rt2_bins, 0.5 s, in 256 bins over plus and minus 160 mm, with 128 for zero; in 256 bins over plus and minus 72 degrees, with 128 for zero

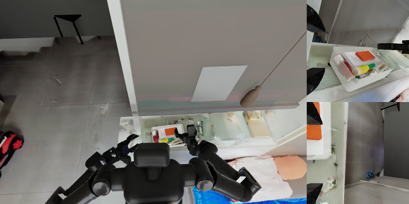R 393 -248 113, 82 8 -57, 8 -100 -2, 105. L 301 96 143, 57 -72 -39, -59 -4 -80, 69. Camera -130 4 1331, 53 -3 -85, -5 -100 0

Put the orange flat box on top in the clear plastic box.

0 120 51 127 127 128 125 0 128 128 128 128 128 128 85
